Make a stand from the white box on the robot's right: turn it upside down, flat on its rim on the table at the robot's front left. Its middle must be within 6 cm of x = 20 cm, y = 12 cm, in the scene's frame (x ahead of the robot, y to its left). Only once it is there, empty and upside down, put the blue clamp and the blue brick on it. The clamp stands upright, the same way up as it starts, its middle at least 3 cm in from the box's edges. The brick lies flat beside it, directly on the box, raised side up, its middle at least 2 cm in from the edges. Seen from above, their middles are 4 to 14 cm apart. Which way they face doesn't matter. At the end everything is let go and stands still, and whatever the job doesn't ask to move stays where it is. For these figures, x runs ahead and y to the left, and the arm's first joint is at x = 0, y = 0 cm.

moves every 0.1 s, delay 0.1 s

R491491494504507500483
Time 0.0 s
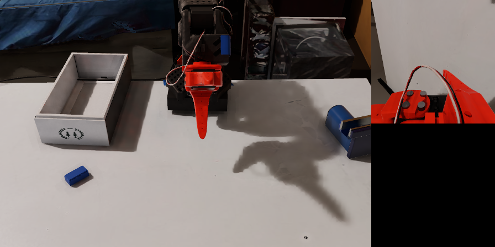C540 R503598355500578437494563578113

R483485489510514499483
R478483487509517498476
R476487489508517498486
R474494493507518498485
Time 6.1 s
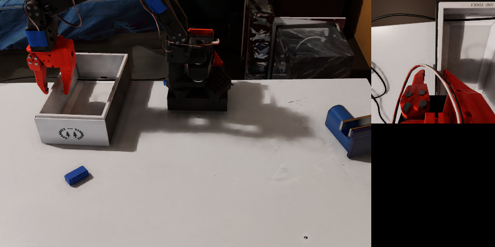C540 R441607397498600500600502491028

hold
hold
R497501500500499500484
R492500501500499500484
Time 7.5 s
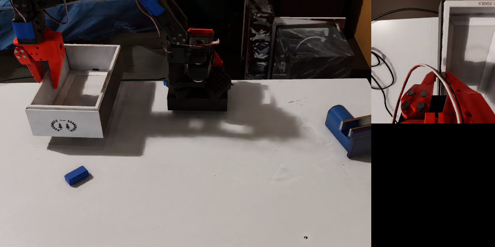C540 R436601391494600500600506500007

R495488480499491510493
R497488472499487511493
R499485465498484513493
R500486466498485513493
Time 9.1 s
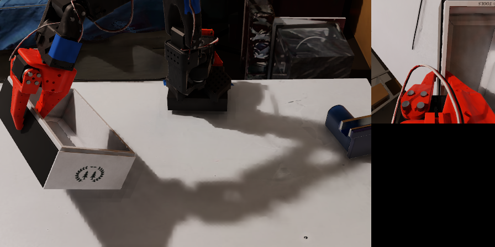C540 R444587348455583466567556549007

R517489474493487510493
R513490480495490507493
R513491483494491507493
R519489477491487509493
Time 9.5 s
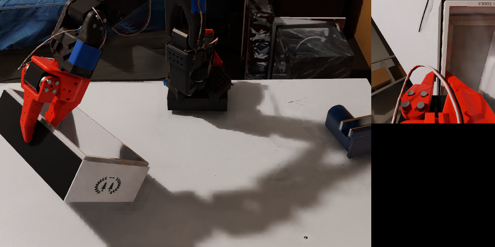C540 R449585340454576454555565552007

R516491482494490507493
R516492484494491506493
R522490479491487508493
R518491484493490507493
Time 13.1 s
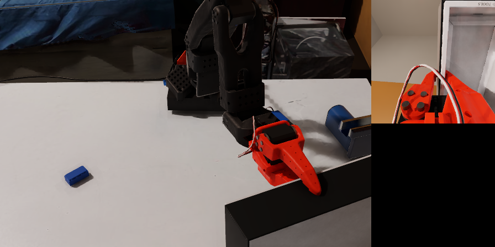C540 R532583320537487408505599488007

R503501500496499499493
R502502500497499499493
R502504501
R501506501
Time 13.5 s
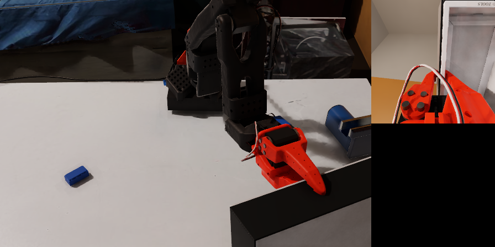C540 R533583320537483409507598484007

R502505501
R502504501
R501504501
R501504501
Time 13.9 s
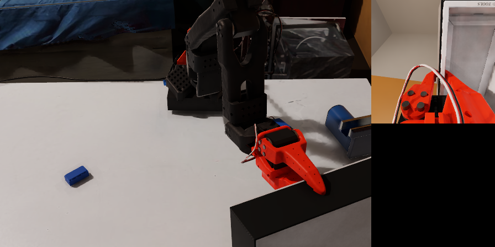C540 R533583320537480409508598482007

R501504500
R502504501
R501503501
R501503501
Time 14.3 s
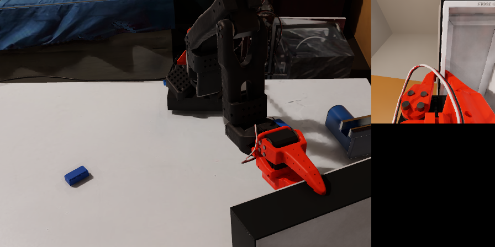C540 R533583320537480409508598481007

R501502500
R501502500
R501502501
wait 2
R499504503501500501509
R498508506
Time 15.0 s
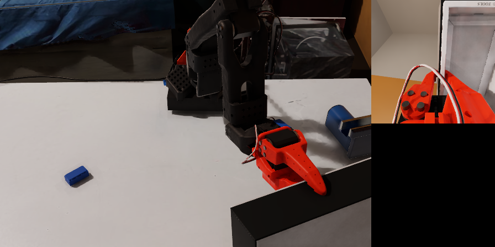C540 R533583320537479410508598481007

R496510511505500503514
R493512515510500505500
R493510517511500505496
R494504514508500504495
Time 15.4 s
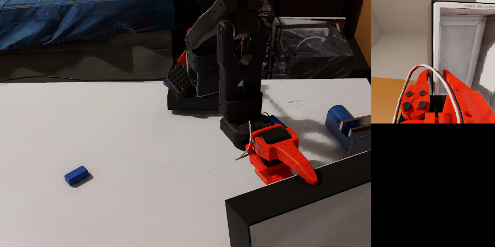C540 R531587324538487408505599488019

R494505512508500504495
R494508511508501504500
R495508509507500503500
R496508509507500503500
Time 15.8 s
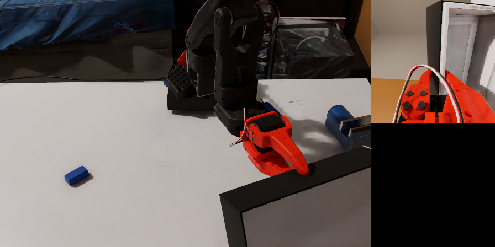C540 R530586328538493408503600493016

R495508510508500503500
R494509510508501504500
R495508508507501503500
R496507505506501503500
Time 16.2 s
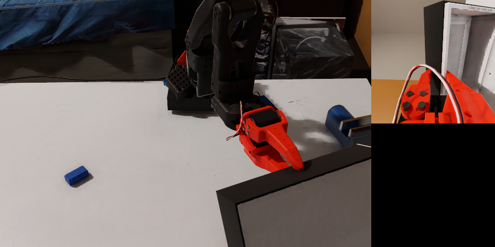C540 R529587330538497408501600497016

R497507504505501502509
R497507503504501502500
R497506503504501502500
R497505503504501502500
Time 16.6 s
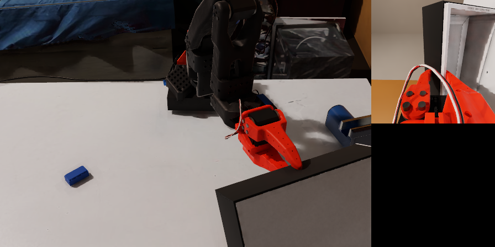C540 R529587330538498408500600499018

R498505502504501502500
R498504501
R498503501
R499503501
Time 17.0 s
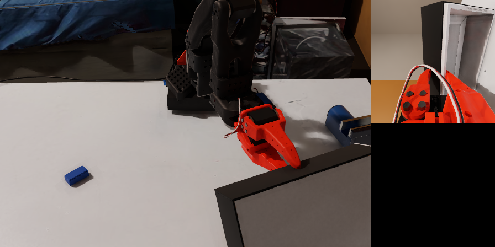C540 R529588331538500408500600500018

R499502500
R499502500
R498503504502500501517
R496504508504500502517
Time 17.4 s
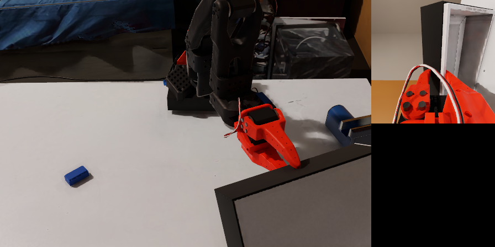C540 R528590332538505408497600505024

R497503507504500501535
R500496502499500499526
R501495499500500500540
R500499499503500501527
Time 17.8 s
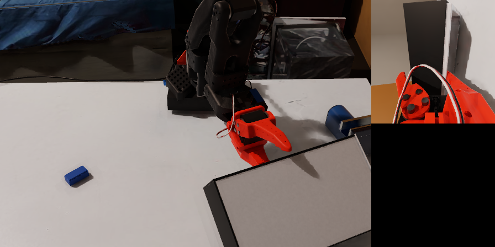C540 R526598336537524410490597522061

R501498498502500501537
R502500497503500501524
R502499495502500501523
R503499494502500501511
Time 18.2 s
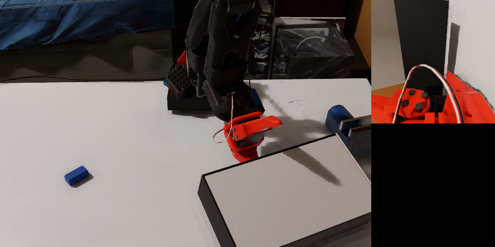C540 R525605339534545417482589541104

R504499492503500501506
R504498491504500502500
R504495492506500502500
R504493493508500503500
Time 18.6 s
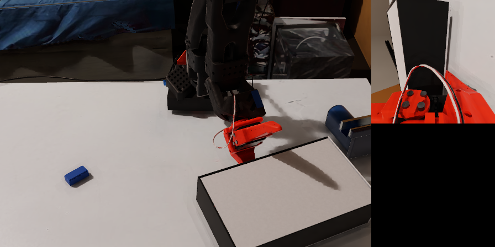C540 R524609340529563428475578558112

R503492495509500504500
R502492497510500504500
R501492499508500503500
R500492500505500502500
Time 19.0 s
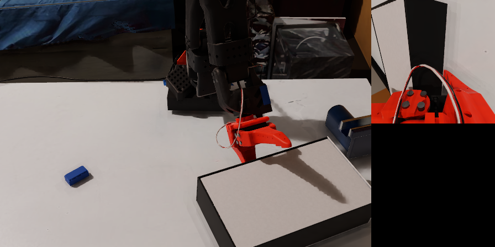C540 R523611343521581445469559575112

R502491497501500500500
R503490495497500499500
R503489495495500498500
R502488495494500497500
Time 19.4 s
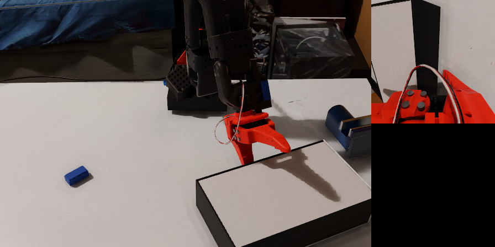C540 R522611346518586452467551579112

R502488495494500497500
R503488494493500497500
R504489492493500497500
R505489489492500497500
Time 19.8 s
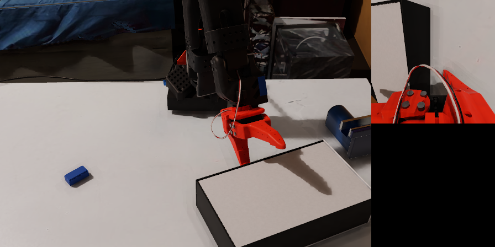C540 R521611349517588456466547581112

R506489488492500496500
R506489488491500496500
R506488487491500496500
R506488487491500496500
R505491490493500497500
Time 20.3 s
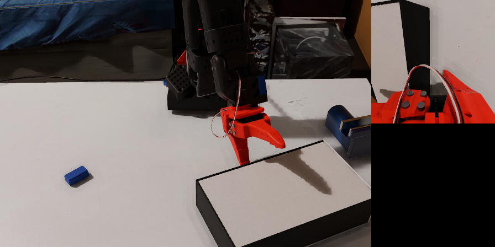C540 R521611349517587455467549581112

R504493492495500498500
R503495495496500498500
R502496496497500499500
R501498498
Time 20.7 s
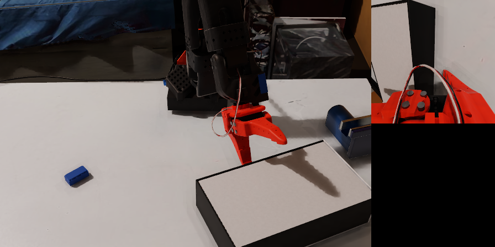C540 R521610348519586452467551579112

hold
hold
R502481502503498501482
R504463505506497503482
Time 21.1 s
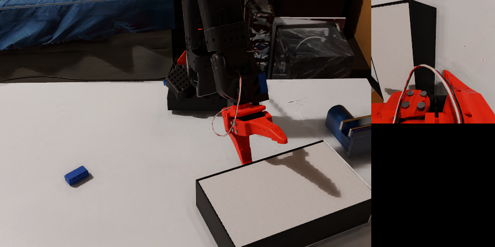C540 R522607348518587454466550580107

R510461505505491504470
R514467507506487506481
R516479507505484506481
R517489505503483505490
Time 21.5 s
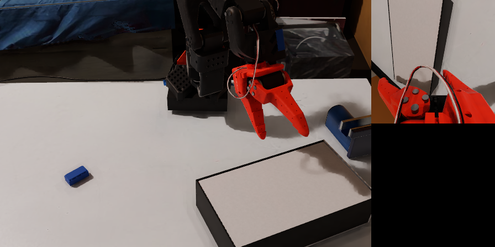C540 R526593350519591462453542577078

R516497507504483506489
R516500508504482507493
R516501509504482507490
R515500509503483506493
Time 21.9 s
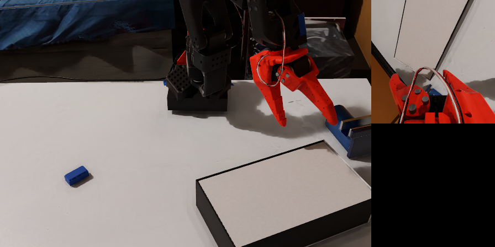C540 R534591353521593469432536564064

R515501510504483507491
R515502510504482507494
R515502510503482507493
R514503511504483507500
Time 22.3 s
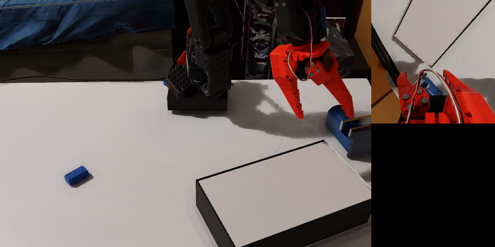C540 R541590356520595478416528545054

R513504512504483507500
R513505513504482507500
R513506514504482507500
R512507514504483507500
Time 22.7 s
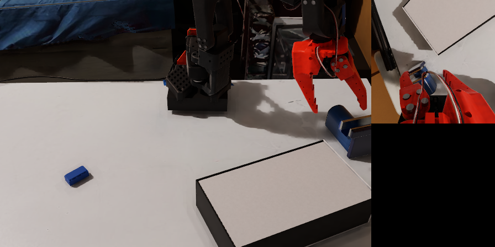C540 R547591361516598486405519523051

R511507514504483508500
R511506514504483508500
R510506514503484507500
R508506512503486506500
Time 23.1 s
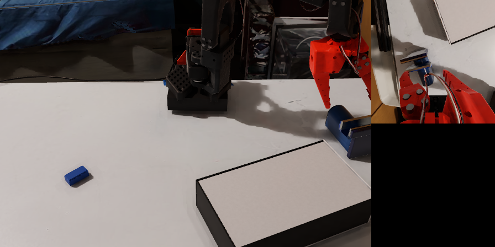C540 R552594367510599494401510500051

R506505510502489505500
R502503506502494504500
R501503505502495504500
R502504506502494504500
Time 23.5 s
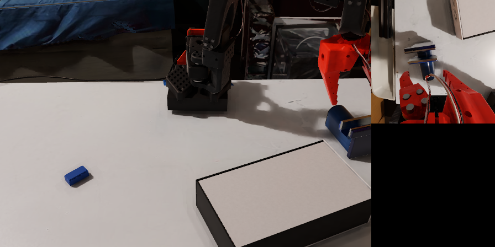C540 R555594370506600497401506488051

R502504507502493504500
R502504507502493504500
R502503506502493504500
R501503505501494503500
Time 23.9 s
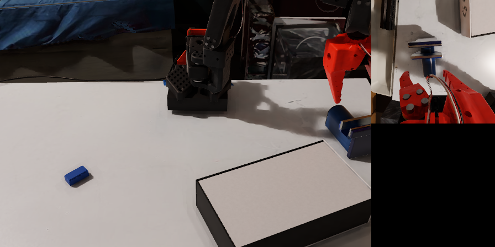C540 R556595373503600498402503479051

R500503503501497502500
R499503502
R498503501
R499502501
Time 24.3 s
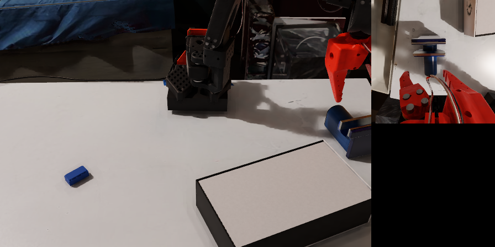C540 R557595373502600499403502476051

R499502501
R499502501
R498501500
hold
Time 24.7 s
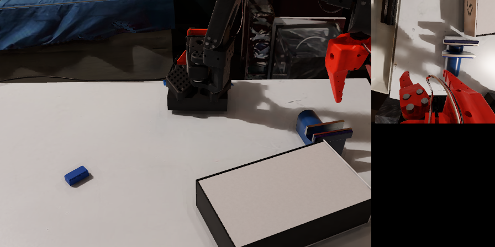C540 R557596374501600499403501475051

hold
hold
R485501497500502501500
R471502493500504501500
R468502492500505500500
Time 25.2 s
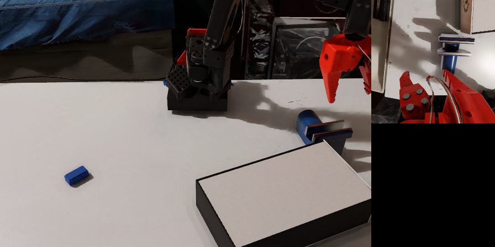C540 R553596374499600500403499475051

R477512495500503500500
R485519497500502500500
R489516499
R495513499
